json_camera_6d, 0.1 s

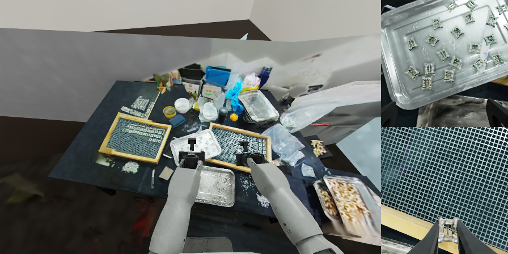R 290 194 941, -11 16 98, 99 0 11, 19. L 7 163 879, 1 4 100, 100 2 -1, 89. Base. Camera 943, 1 -59 -81
{"right": {"position": [0.290, 0.194, 0.941], "rotation": [-0.022, -0.987, 0.160, 0.994, -0.004, 0.110], "gripper": 0.019}, "left": {"position": [0.007, 0.163, 0.879], "rotation": [0.024, -0.999, 0.036, 1.000, 0.024, -0.014], "gripper": 0.089}, "base": [0.000, 0.000, 0.000]}

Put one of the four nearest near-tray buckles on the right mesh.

{"right": {"position": [0.327, 0.163, 0.967], "rotation": [-0.025, -0.988, 0.153, 0.994, -0.008, 0.112], "gripper": 0.010}, "left": {"position": [0.007, 0.164, 0.879], "rotation": [0.024, -0.999, 0.036, 1.000, 0.024, -0.014], "gripper": 0.089}, "base": [0.000, 0.000, 0.000]}
